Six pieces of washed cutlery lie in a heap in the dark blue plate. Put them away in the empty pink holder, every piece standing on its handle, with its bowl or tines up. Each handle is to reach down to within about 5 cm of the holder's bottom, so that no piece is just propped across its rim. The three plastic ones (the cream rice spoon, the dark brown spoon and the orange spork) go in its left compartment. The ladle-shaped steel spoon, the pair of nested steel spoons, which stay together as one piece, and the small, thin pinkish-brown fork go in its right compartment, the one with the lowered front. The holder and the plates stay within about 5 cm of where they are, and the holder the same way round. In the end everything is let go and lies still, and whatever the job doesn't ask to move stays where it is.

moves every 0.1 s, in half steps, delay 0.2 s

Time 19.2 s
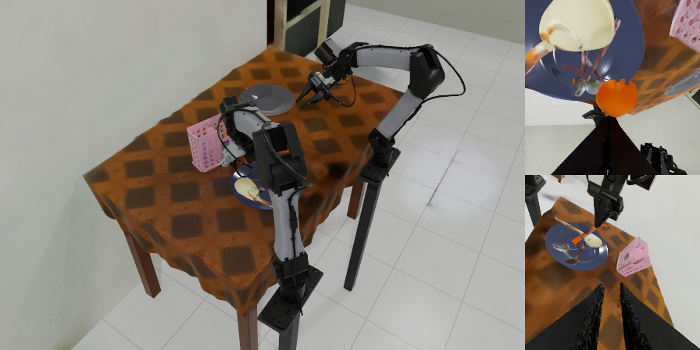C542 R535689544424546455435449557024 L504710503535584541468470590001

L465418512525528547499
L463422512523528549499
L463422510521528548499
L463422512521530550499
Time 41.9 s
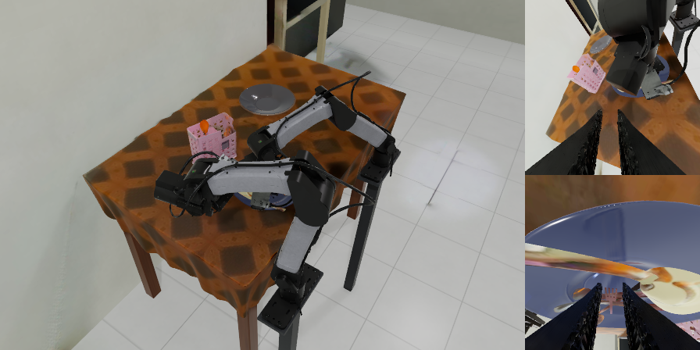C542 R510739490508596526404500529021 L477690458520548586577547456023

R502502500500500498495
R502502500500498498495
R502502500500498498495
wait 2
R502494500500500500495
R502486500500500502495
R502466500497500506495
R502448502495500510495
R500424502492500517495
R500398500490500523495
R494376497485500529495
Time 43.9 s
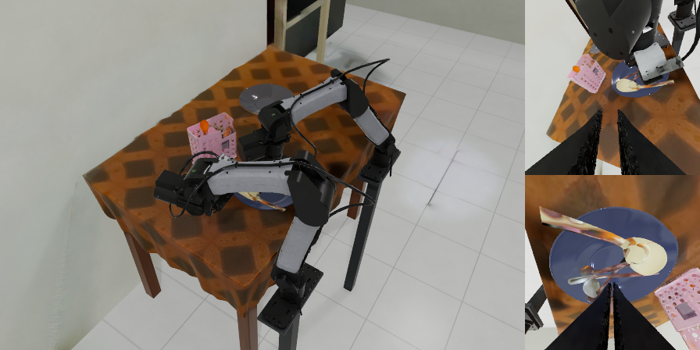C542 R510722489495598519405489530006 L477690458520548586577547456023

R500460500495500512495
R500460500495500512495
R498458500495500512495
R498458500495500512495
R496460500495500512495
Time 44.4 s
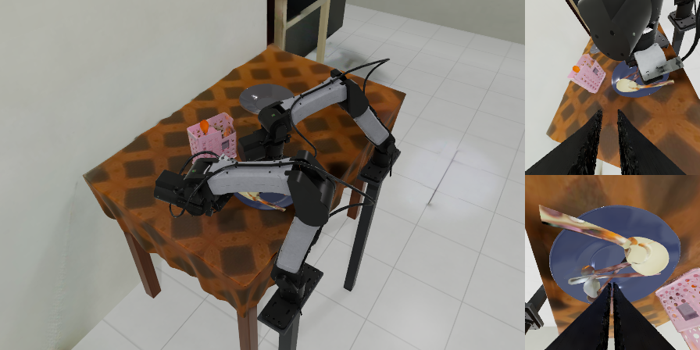C542 R510722489495598520405490530006 L477690458520548586577547456023

R498464500495500510495
R498466500495500510495
R498466498495500510495
R498466498495500510495
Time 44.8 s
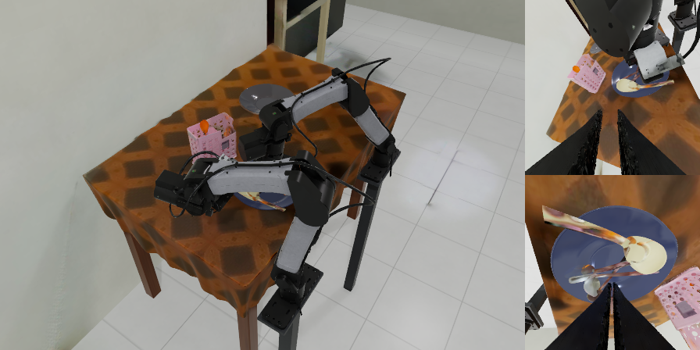C542 R510721489495598519405489530006 L477690458520548586577547456023

R498466498495500510495
R498466500495500510495
R498466498495500510495
R498470498495500508495
R498480498497500506495
R498484500
R498484498
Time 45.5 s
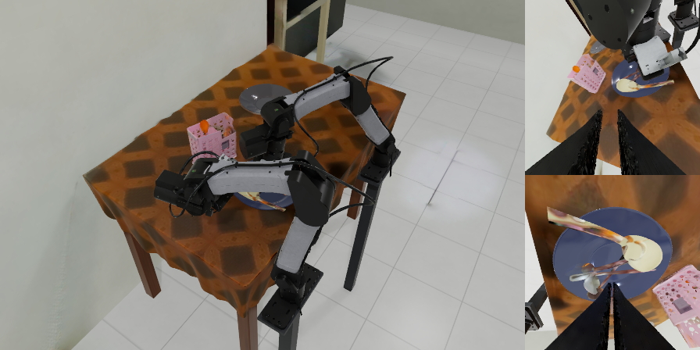C542 R510719489493598518405487530006 L477690458520548586577547456023

R498484500
R498484500
R498484500
R498484500
R498486502497502506495
R498490504499506506495
R495478510497512512495
R491466513494518519495
R484448520491528527495
R475430526488534535495
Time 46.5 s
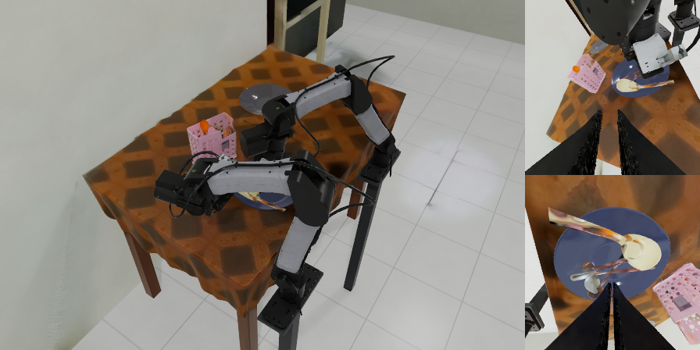C542 R510718490491598518406486532006 L477690458520548586577547456023

R469424531486540541495
R468426533486542541495
R469430531484542541495
R467430529484542541495
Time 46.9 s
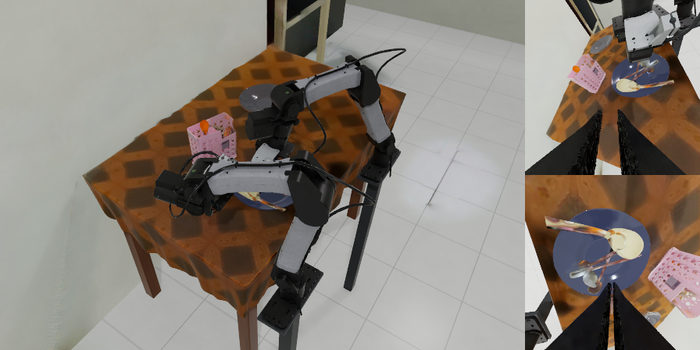C542 R509708493479597515415475546006 L477690458520548586577547456023

R467430529482542540495
R465428530482542540495
R463428530479542542495
R462426532479542542495
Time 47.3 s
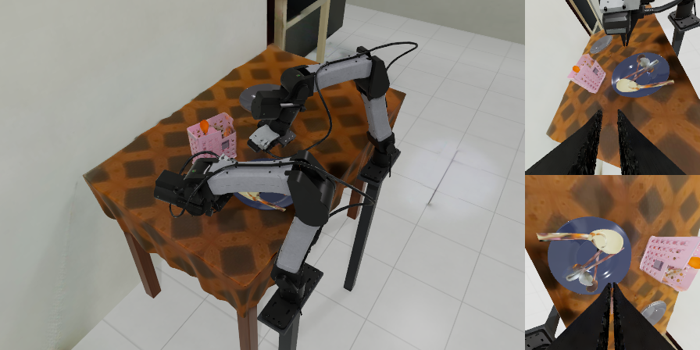C542 R507697497466593513430466563006 L477690458520548586577547456023

R460432536477540544495
R456434540477540544495
R451442547477540546495
R444444550475540548495
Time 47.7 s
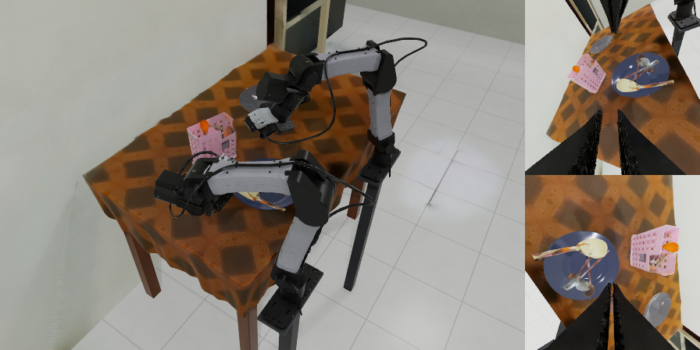C542 R504688502453587512449462577006 L477690458520548586577547456023

R440450554475540548495
R438448556474540552495
R434444555474538554495
R436442556474538556495
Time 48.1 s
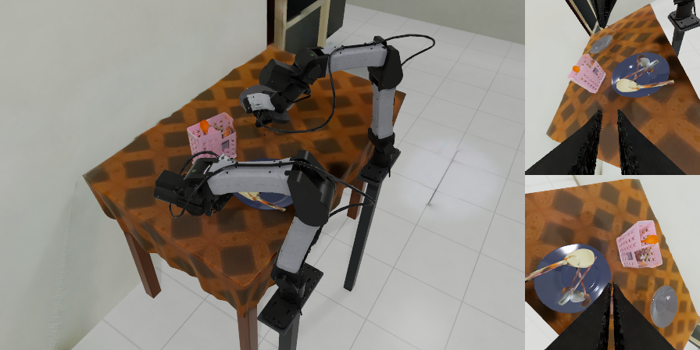C542 R501684509444581513467463587006 L477690458520548586577547456023

R434436555474536558495
R436434558474536558495
R436432558474536560495
R435430560476536560495
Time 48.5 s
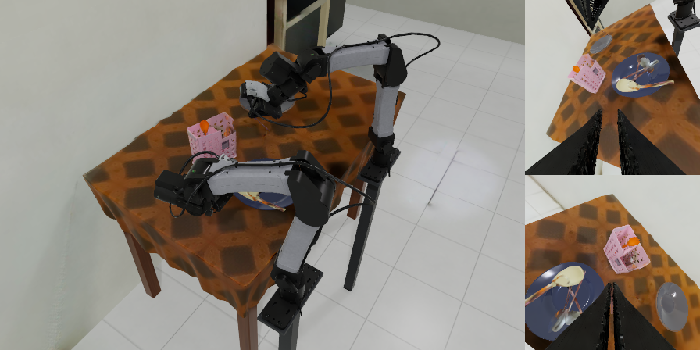C542 R494680518431571517492470595006 L477690458520548586577547456023

R437428560475534562495
R439426562475534562495
R441426564475532564495
R441424566475532566495
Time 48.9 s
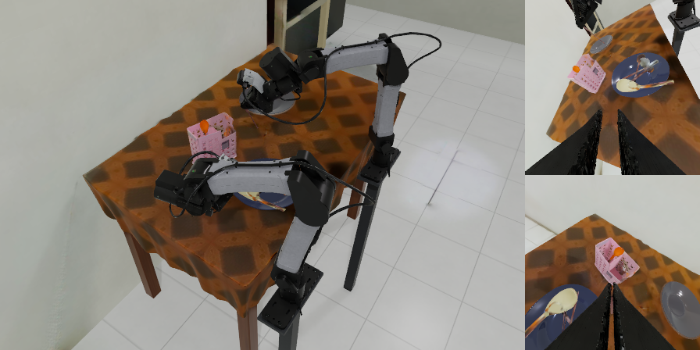C542 R488677527423559523513480597006 L477690458520548586577547456023

R441426562477528564495
R446428557482524560495
R449436547484518555495
R458452534489514543495
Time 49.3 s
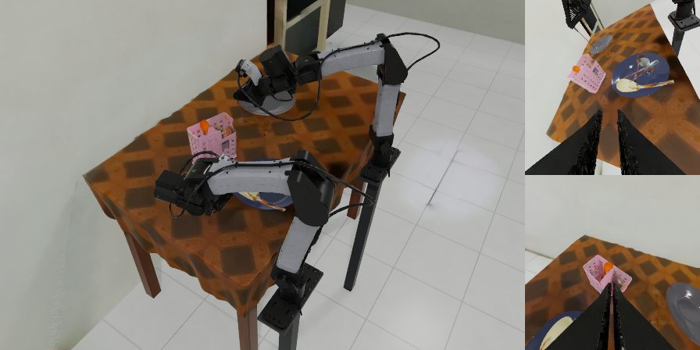C542 R482674536416545529530494595006 L477690458520548586577547456023

R463464530490510537495
R463472526493510531495
R463480528493510529495
R463486526493508525495
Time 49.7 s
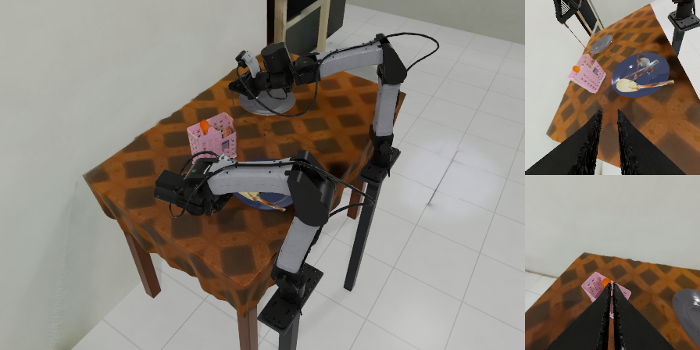C542 R479668541411533532536504593006 L477690458520548586577547456023

R465492524493508523495
R467496525494508521495
R467494525493508523495
R470494521496506520495
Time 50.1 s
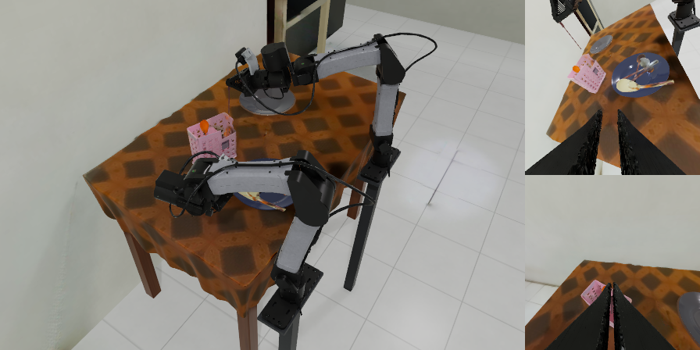C542 R477666543410528534538509592006 L477690458520548586577547456023

R474496517498504516495
R478496514499504514495
R479498512499504512495
R479500512499504512495
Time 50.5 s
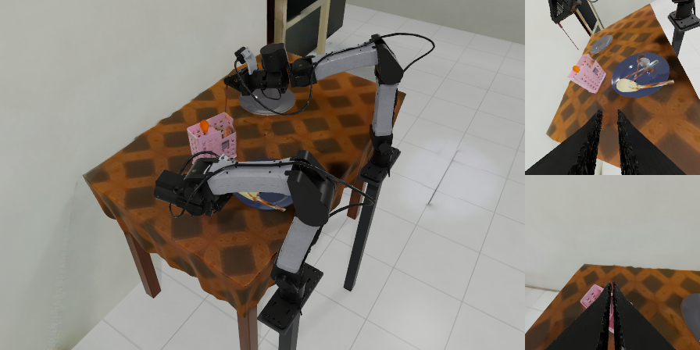C542 R475666545410524535539513591006 L477690458520548586577547456023

R481500512499504510495
R481500512499504510495
R481502510499504510495
R481502510499504510495
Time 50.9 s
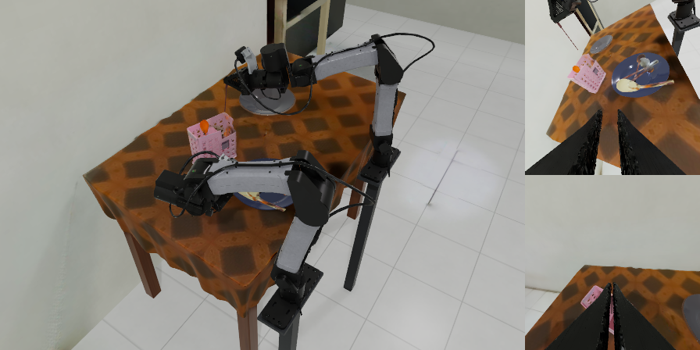C542 R475666545409523535539513591006 L477690458520548586577547456023

R481502512499502510495
R481502510501502510495
R481502510501502510495
R481500510499502510495
R481498510501502510495
R481498510501502510495
R481498510501502510495
R481498510499502510495
R481498510499502510495
R483500508499502508495
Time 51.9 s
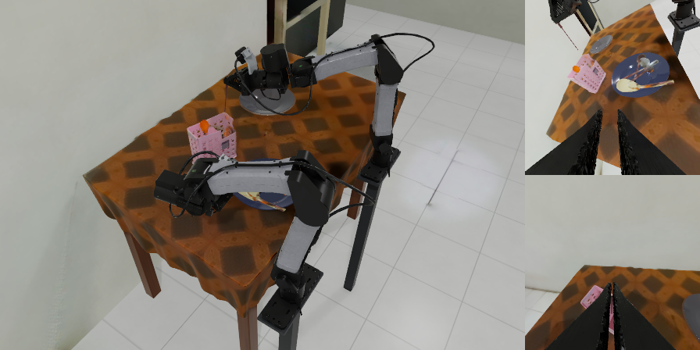C542 R475666545409523535539514591006 L477690458520548586577547456023

R483496506499502508495
R485494506499502508495
R485494506501502508495
R485494506501502510495
R485492506499502510495
R485494506499502508495
R485496506499502508495
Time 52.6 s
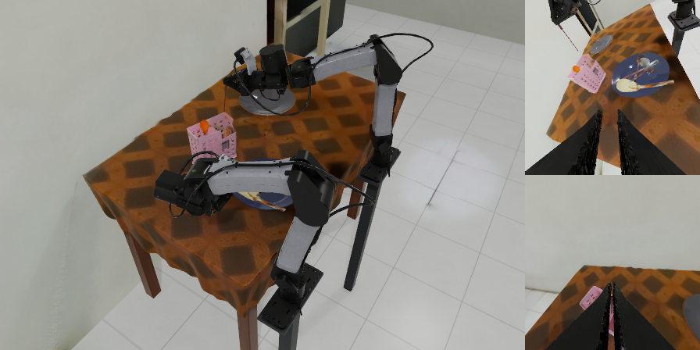C542 R475666545409523536539514591006 L477690458520548586577547456023

R485494506499502508495
R490510503500500502495
R492522501500500496495
R484550500499500490495
R476574501500500484495
R472600499500500478495
R472614497501500476495
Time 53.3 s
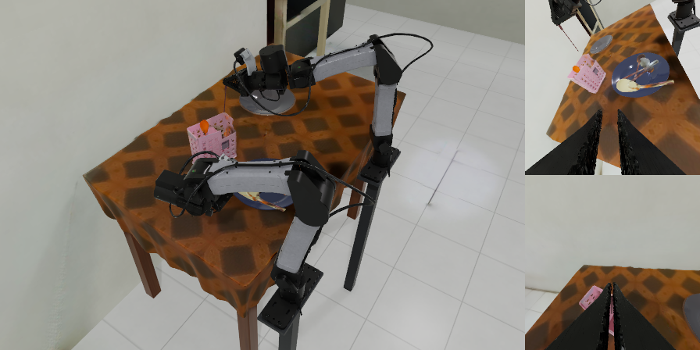C542 R474668545410524536540513591006 L477690458520548586577547456023

R480586496500500484495
R483580494499500486495
R481580494499498486495
R481566494499500488495
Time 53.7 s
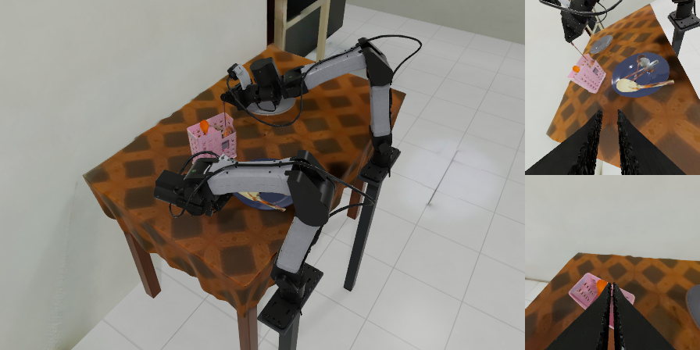C542 R472683546413534536541508591006 L477690458520548586577547456023

R481580494499498486495
R481582490499498486495
R483570492499498488495
R483572492499498488495
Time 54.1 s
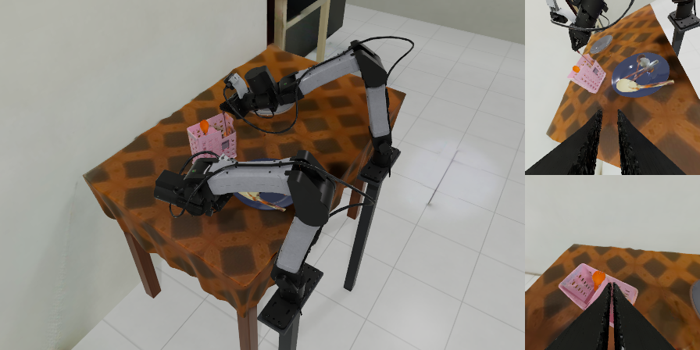C542 R470692546416541536541505591006 L477690458520548586577547456023

R483564494499498490495
R485554492501498492495
R485548492501498494495
R485540492501498494495
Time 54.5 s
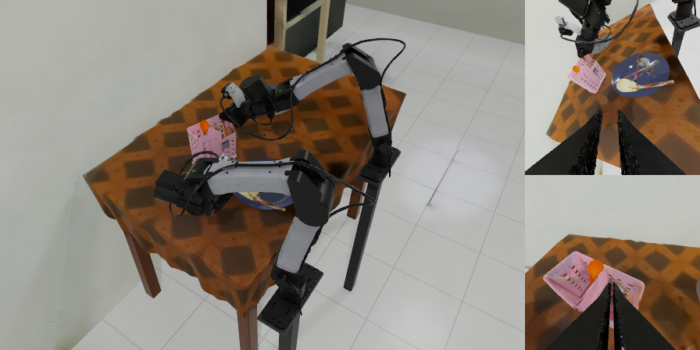C542 R469700546419546536542503591006 L477690458520548586577547456023

R485532492
R485532494
R483528492500498498495
R483526492
